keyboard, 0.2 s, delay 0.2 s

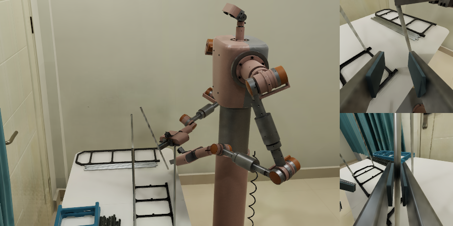R -51 862 1833, -64 10 -76, -75 14 65, 8. L 23 900 1754, -64 50 58, 67 0 74, 30. Camera 1061, 0 34 94, 100 0 0

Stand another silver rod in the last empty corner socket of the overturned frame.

R> d17 r13 s15 k4 q3 j6 x8
